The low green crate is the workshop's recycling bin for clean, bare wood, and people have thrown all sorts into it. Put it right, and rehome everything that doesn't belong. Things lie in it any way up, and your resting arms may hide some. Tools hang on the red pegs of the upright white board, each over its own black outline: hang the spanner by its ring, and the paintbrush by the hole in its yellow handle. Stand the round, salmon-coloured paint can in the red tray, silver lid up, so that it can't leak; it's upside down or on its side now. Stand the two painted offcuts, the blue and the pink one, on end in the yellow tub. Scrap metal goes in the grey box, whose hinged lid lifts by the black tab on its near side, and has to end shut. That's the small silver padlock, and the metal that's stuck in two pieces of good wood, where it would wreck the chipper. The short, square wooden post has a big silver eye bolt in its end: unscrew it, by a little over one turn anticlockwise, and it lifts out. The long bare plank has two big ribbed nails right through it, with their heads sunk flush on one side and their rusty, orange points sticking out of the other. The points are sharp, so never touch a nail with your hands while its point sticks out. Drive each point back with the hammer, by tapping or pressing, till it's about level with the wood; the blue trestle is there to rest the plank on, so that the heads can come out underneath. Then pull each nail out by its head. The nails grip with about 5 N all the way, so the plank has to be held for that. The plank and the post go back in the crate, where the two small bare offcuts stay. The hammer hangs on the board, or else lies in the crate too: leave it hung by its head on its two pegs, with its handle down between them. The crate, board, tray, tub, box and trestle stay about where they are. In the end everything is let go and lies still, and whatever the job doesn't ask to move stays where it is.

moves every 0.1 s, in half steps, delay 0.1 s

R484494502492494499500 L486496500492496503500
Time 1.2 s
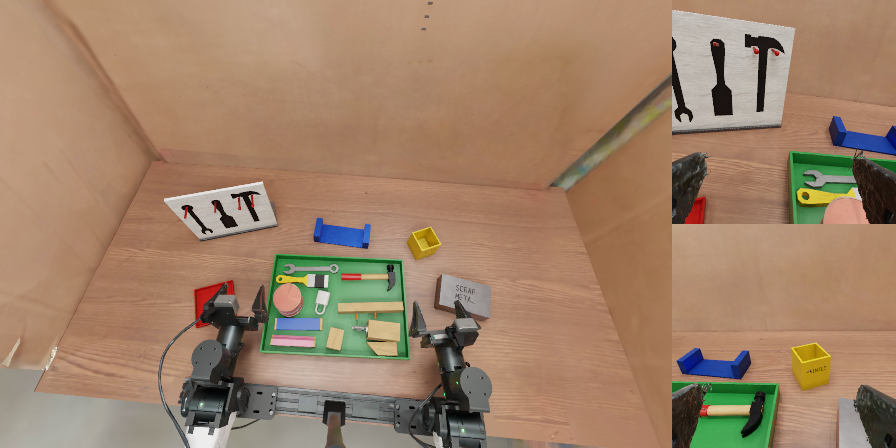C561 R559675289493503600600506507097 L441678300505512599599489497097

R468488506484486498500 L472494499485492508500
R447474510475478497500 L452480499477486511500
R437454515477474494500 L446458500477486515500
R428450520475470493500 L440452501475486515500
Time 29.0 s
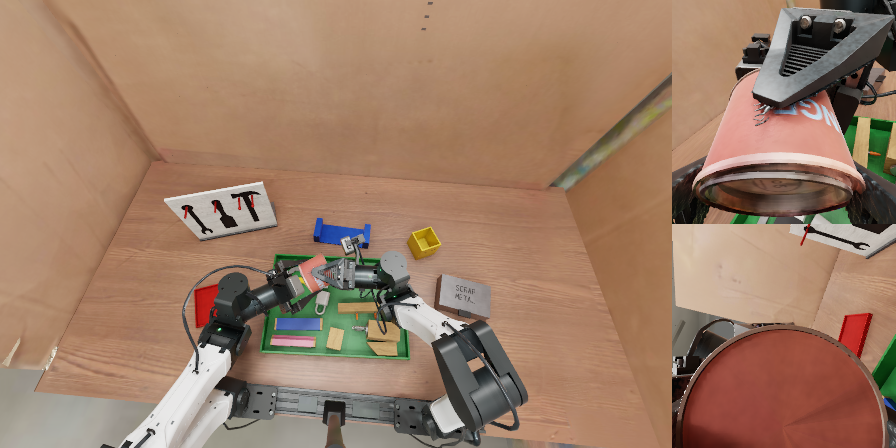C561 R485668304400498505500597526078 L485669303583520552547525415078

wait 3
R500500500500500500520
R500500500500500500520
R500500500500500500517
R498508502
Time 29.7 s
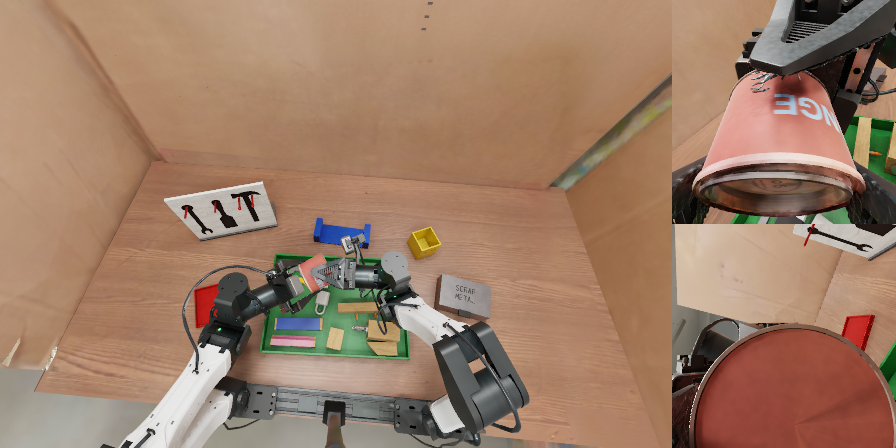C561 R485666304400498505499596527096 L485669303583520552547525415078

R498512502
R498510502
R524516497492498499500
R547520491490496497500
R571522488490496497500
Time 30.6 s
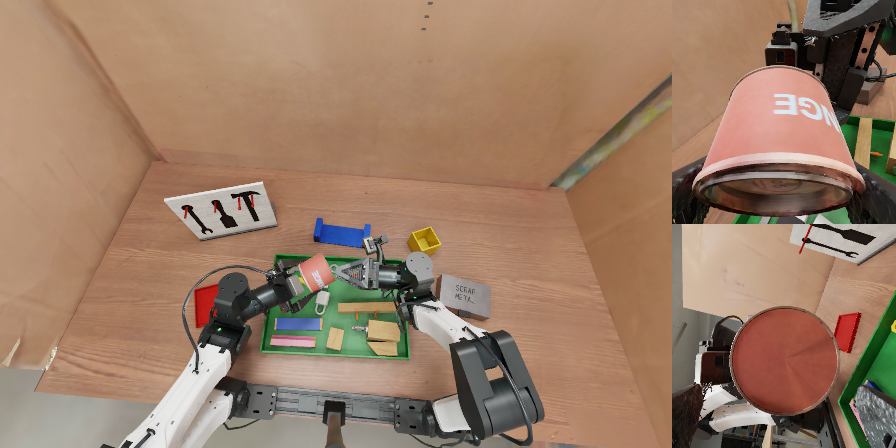C561 R499667304400498507500596526096 L485669303583520552547526416078

R531512489492496499500 L491500509492494497490
R515512488492496499500 L482500520483488494490
R501512490492496499500 L471504531471480491490
R499516492492496499500 L464508538460476488490
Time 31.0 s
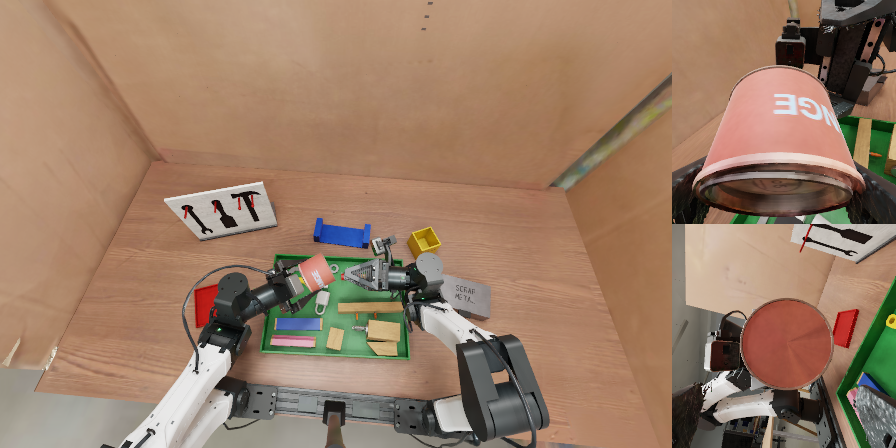C561 R503667303400498506499596527096 L485669303582521553548522415078

R499516494492498499500 L461504545458472487490
R500516496492498499500 L459496547460468484490
R500516496492498499500 L457498547460468484490
R500514496492498499500 L455500545458466483490
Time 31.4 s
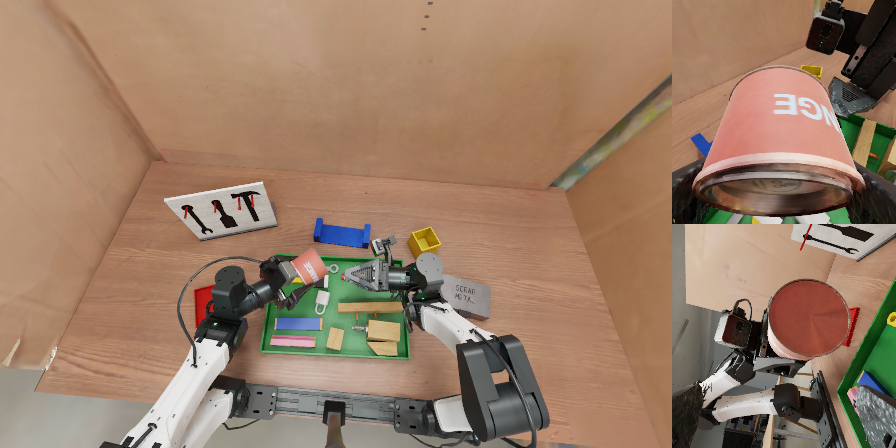C561 R503667303400498505499596526096 L480672308577529557559501419078

R500514496492498499500 L455500543458466483490
R500514498492500499500 L454500541460466482490
R500514498492500499500 L452498540460466482490
R500514498492500499500 L452500538460464482490
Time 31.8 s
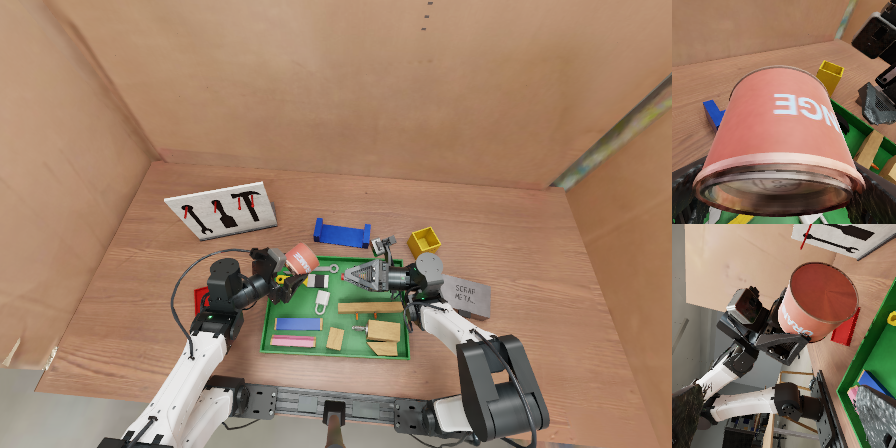C561 R503667303400498505499596526096 L474675313570537561570480431078

R500516498492500499500 L452500536462464480490
R500514498492500499500 L452500536464464480490
R500514498492500499500 L449500532462462480490
R500512498492500499500 L449500530462462480490
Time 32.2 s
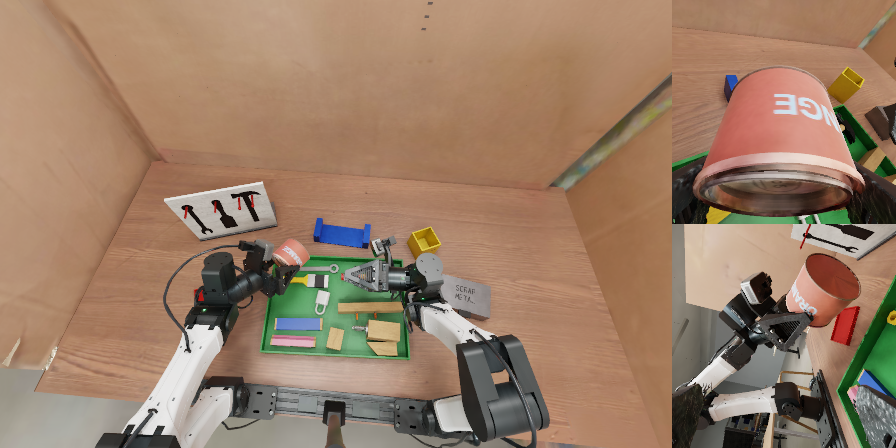C561 R503667302400498505499597526096 L467677316563545563577461450078

R500512498492500499500 L449498530466462480490
R500512498494500499500 L447500528466462480490
R500512498494500499500 L448502524466462480490
R500510498 L448502522466462480490
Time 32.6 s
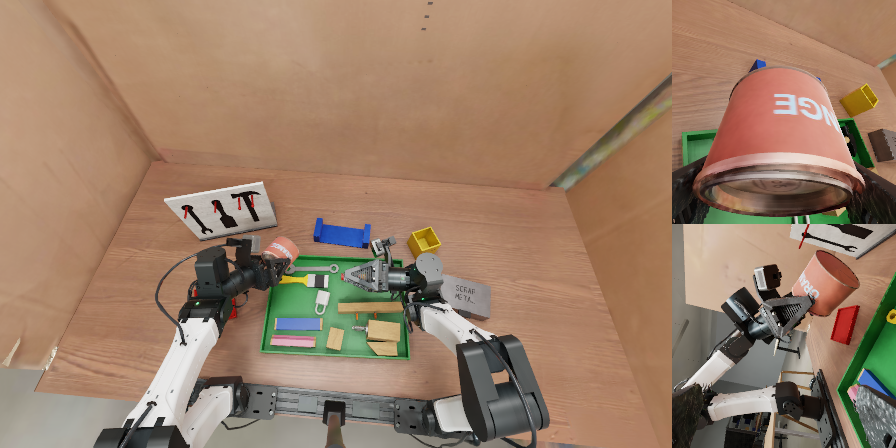C561 R503667302400498505499597525096 L460679319556552564580446474078

R500510500 L450500522468462479490
R500510498 L452498519470464481490
R500508498 L460496517476470485490
R500508498 L466494516480474486490
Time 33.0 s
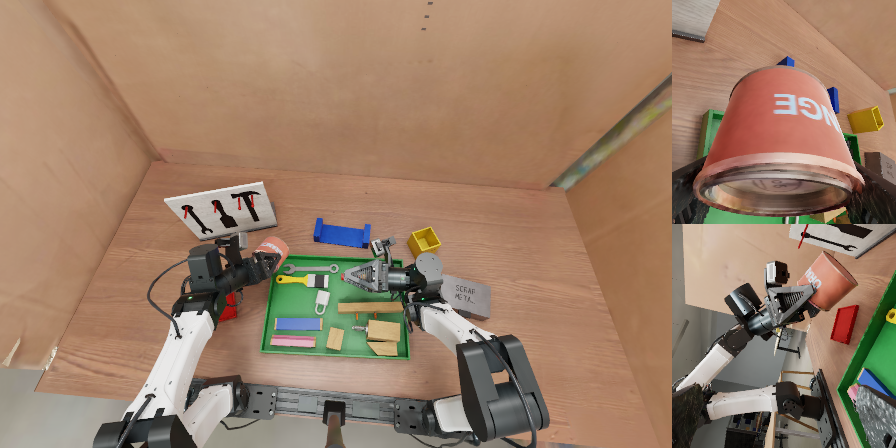C561 R503667302400498505500597525096 L453682321550559563577436497078

R500508498 L468492516485476488490
R500508500 L470492515485478490490
R500508500 L469492513485478490490
R500508500 L475492513489482491490
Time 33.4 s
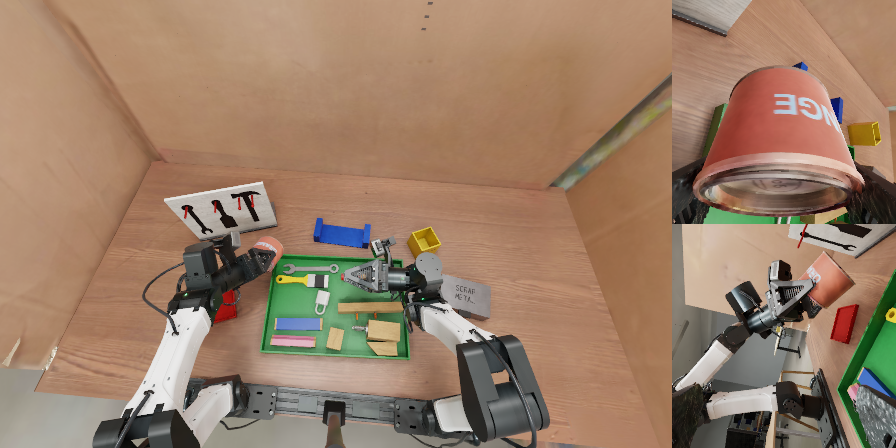C561 R503668302400498505500597524096 L450682322548562563573433511078

R498502502500500500500 L481494510493488495490
R499498506504500500500 L489498505494492497490
R499498506 L489498505496494498490
R499498506 L489496505496494498490
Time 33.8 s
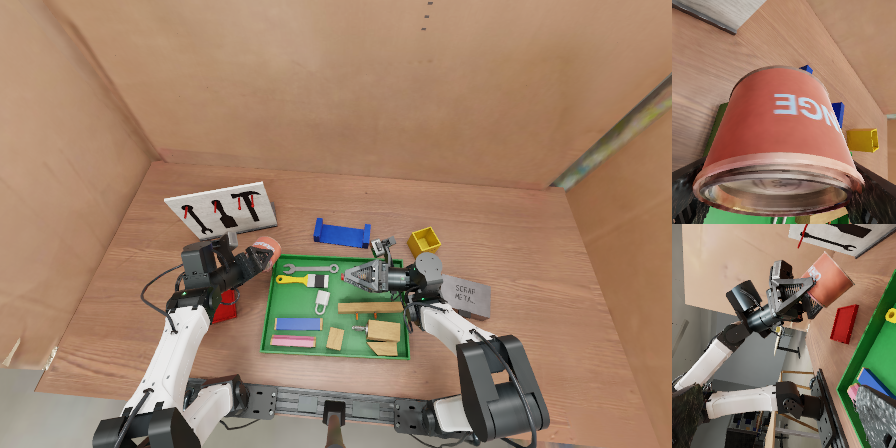C561 R503668302400498505500597525096 L449683322546562563571431516078

R499496506 L491496505496494498490
R499496506 L491496505498494500490
R499496506 L491494507
R499496506 L491494505
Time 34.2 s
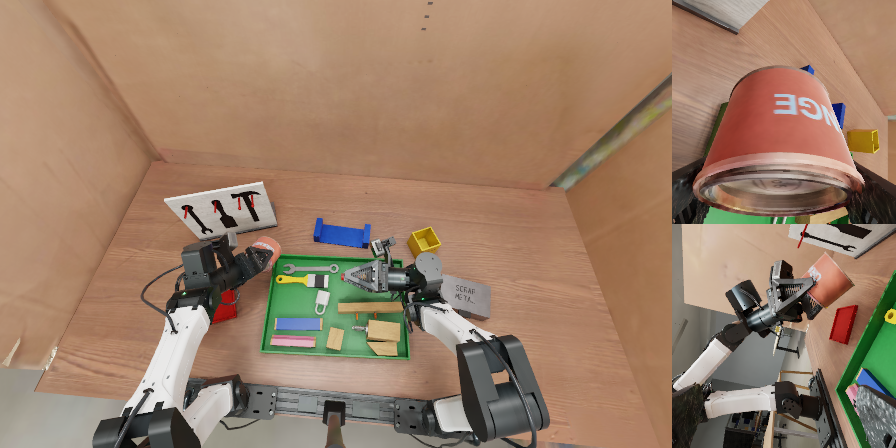C561 R503668302400499505500597525096 L449683322546563563571432517078

R499496506 L491494505
R499496506 L492494505
R499496506 L492494505
R498498504 L492494505
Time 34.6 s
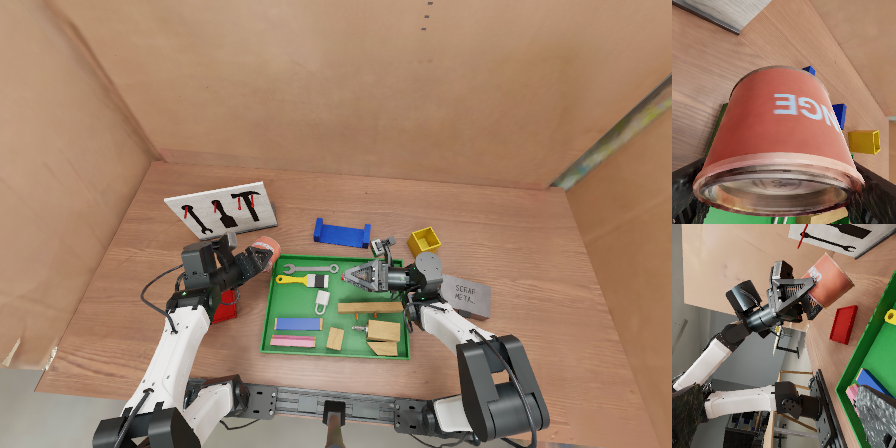C561 R503668303400499505500597526096 L448683322545563563571432517078

L492494505
L492494505
L492494505
L492494505
L492494505
L494494505
L494494505
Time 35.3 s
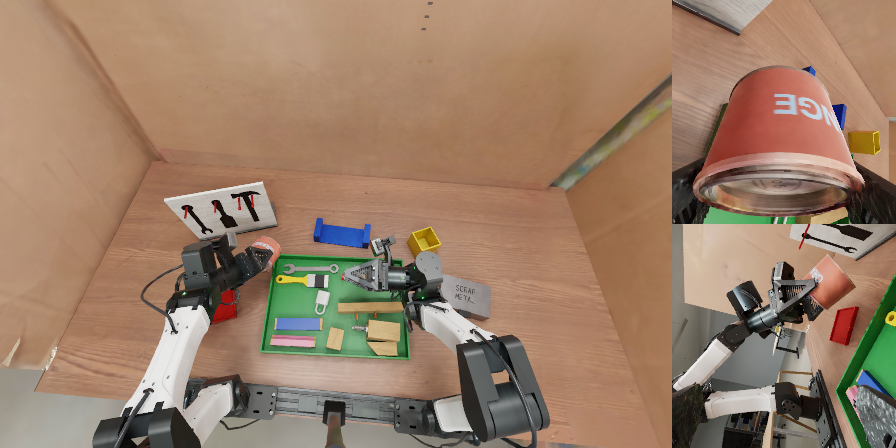C561 R503667303400498505500596526096 L448683322545563563571432517078

L492494505
L494494505
L494494505
L492494505
L494494505
L494494505
L494494505
L494494505
L478496504487486493490
L462498506478474486490
L451500508472466483490
L450504506470462483490
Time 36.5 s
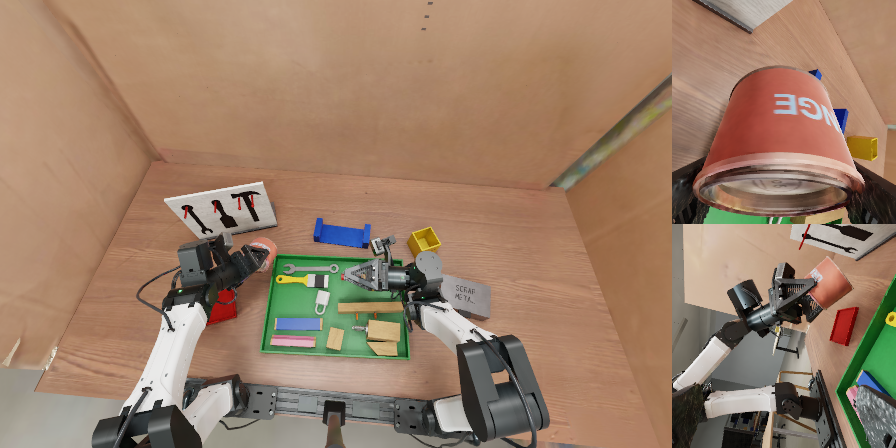C561 R503667303400498505500596526096 L445683322543566561567431528078

L452506501470460481490
L454506499472460481490
L453508497472458481490
L455508495470460481490
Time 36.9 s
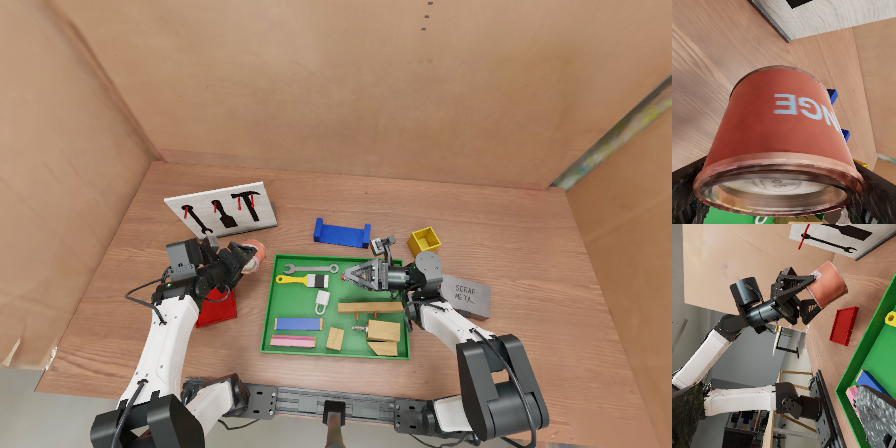C561 R503667303400498505500597526096 L437685321538572558552432551078

L455508493470458479490
L455508493472458481490
L457508491472458481490
L458508489472458481490
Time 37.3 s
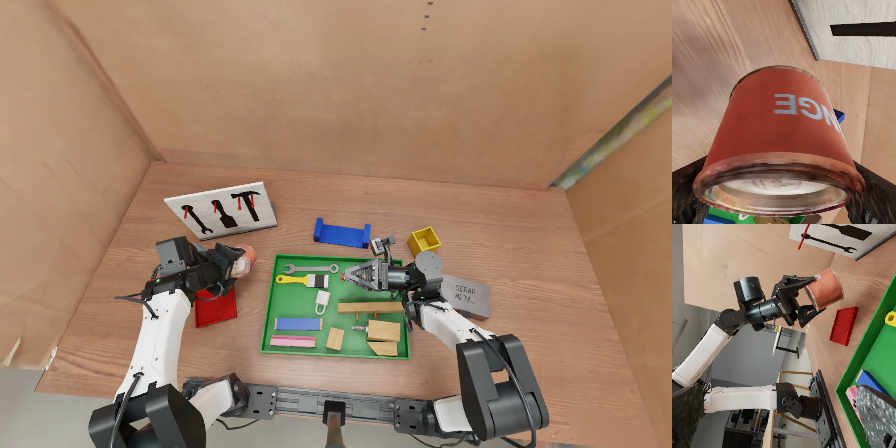C561 R503667303400498505500597526096 L431686319533578553533438571078

L458508489472456481490
L460510486472456481490
L460508484472456481490
L460510482472456481490
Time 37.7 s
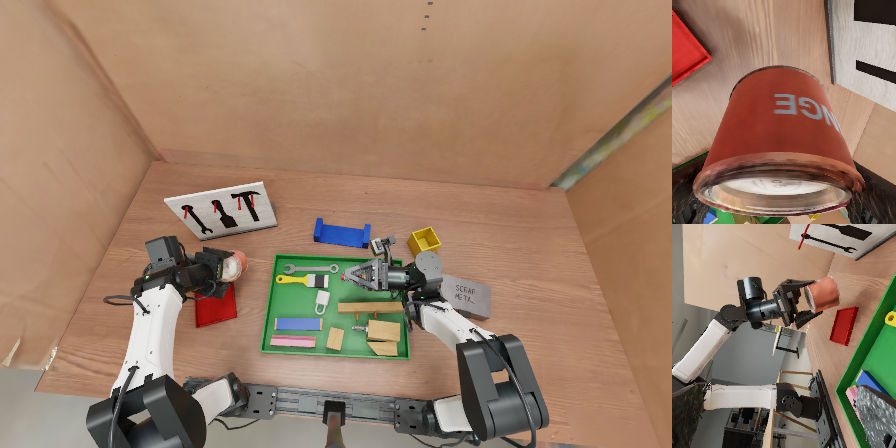C561 R503667303400498505500597526096 L424688317530582548511447584078

L460508482472456483490
L462508480472456483490
L463508478472454483490
L463508476472454483490
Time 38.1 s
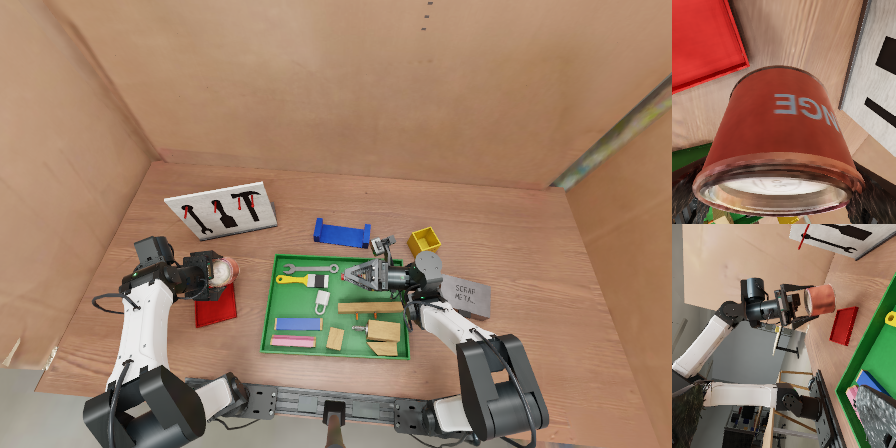C561 R503667303400498505500597526096 L418689313528586542488460591078

L465508474472454483490
L467506473472454483490
L467506472470454483490
L469506471470454483490
